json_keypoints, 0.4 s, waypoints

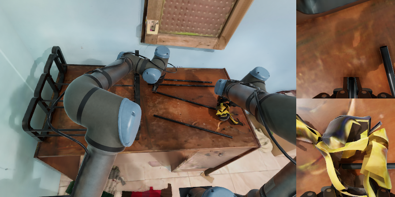R 505 -564 41, 4 11 -99, 30 95 12, 46. L 632 -161 17, 0 1 -100, 95 -32 0, 11. Camera 4 8 856, 56 -12 -82, -7 -99 10
{"right": {"points": [499.9, -577.8, 159.7, 495.0, -595.7, 36.6, 514.9, -533.1, 44.5]}, "left": {"points": [632.1, -161.5, 137.1, 646.9, -165.7, 17.1, 617.8, -156.1, 17.1]}}

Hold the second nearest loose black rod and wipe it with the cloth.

{"right": {"points": [498.7, -581.8, 160.3, 499.5, -580.9, 39.6, 507.5, -555.6, 42.8]}, "left": {"points": [632.0, -161.5, 137.1, 641.9, -164.1, 17.1, 622.8, -157.7, 17.0]}}
